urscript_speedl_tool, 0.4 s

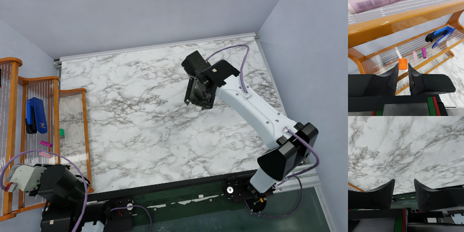R 84 622 222, -3 98 19, 97 8 -25, 59. L -441 574 -31, -93 23 29, 30 -2 96, 26. Camera 766, 0 96 27, 100 0 0

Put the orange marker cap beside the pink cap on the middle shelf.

speedl(in_tool([0.000, 0.000, 0.000, 0.00, 0.00, 0.00]), a=5) # right
rq_move(75) # right
speedl(in_tool([0.000, 0.000, 0.000, 0.01, 0.00, 0.00]), a=5) # left
rq_move(255) # left
